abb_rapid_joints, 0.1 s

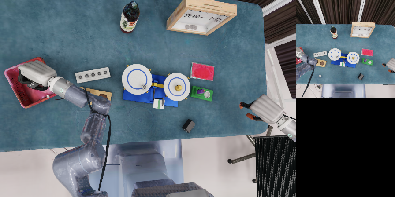R joints 55 -60 -53 -76 -88 91 16, 325 -375 152, -18 19 -97, 72 69 0, 34, tips -14 95 124, -27 129 139, -29 76 89, -43 78 74, -58 79 61. L joints -69 -100 2 -43 -45 67 88, 454 467 63, -23 31 -92, 81 58 0, 40, tips 7 91 124, 26 125 144, 23 80 76, 40 82 68, 57 81 60. Camera 350 246 894, 5 -25 -97, -3 -97 25
T_ROB_R: MoveAbsJ [54.7,-59.8,-53.3,-76.4,-88.3,90.9,16.1], vmax, fine, tool0;
T_ROB_R: g_MoveTo 34.1;
T_ROB_R: Set_thumb [-13.7,94.9,124.3];
T_ROB_R: Set_index [-26.6,129.2,139.3];
T_ROB_R: Set_middle [-29.3,75.8,89.5];
T_ROB_R: Set_ring [-42.8,77.5,73.5];
T_ROB_R: Set_little [-57.8,78.7,61.2];
T_ROB_L: MoveAbsJ [-68.7,-100.5,2.4,-43.1,-44.8,66.7,87.5], vmax, fine, tool0;
T_ROB_L: g_MoveTo 39.8;
T_ROB_L: Set_thumb [6.7,91.4,124.5];
T_ROB_L: Set_index [26.0,125.3,144.1];
T_ROB_L: Set_middle [23.4,80.4,76.4];
T_ROB_L: Set_ring [39.9,81.6,68.3];
T_ROB_L: Set_little [56.7,80.7,60.1];

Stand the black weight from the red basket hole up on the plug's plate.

T_ROB_R: g_MoveTo 39.5;
T_ROB_R: Set_index [-26.6,128.9,139.2];
T_ROB_L: MoveAbsJ [-69.0,-99.3,2.3,-44.7,-44.5,67.4,87.1], vmax, fine, tool0;
T_ROB_L: g_MoveTo 0.0;
T_ROB_L: Set_thumb [7.0,90.7,125.3];
